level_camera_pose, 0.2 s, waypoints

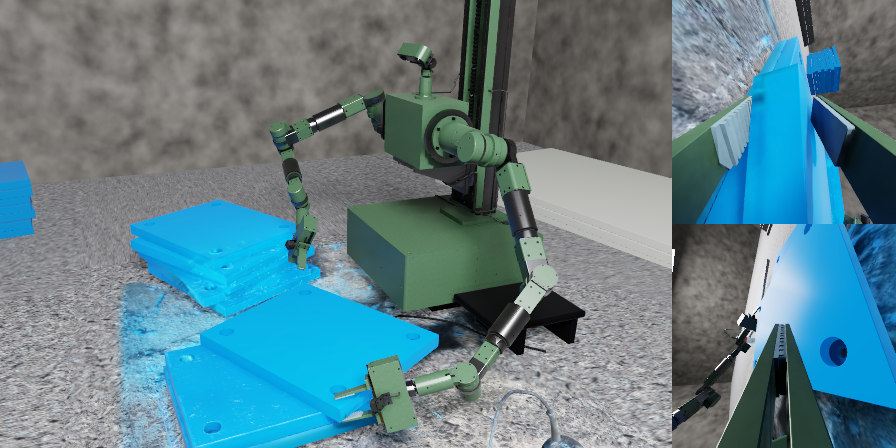R -106 744 1667, 3 37 -93, -38 86 33, 0. L 18 847 1116, -95 31 0, -29 -92 26, 48. Camera 965, 0 34 94, 100 0 0
R474686667503537407462586533000 L504712529405531500471408526048

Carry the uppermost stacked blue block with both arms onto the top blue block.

R474686667504537407462586533000 L505711529405531500470408526006
